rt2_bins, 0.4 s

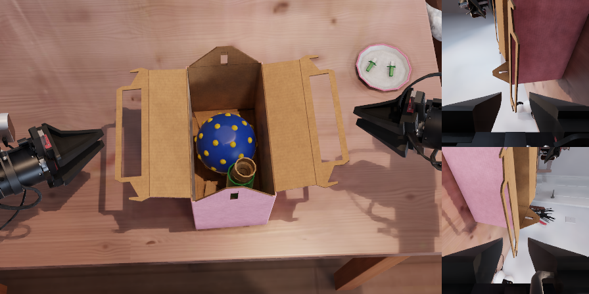R 318 -191 207, 38 86 -34, 8 33 94, 34. L 313 199 174, 44 -88 -17, -2 17 -98, 37. Camera -2 29 885, 39 -2 -92, -4 -100 0

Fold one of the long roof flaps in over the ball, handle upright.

0 128 127 118 134 122 126 153 128 128 128 128 128 128 151
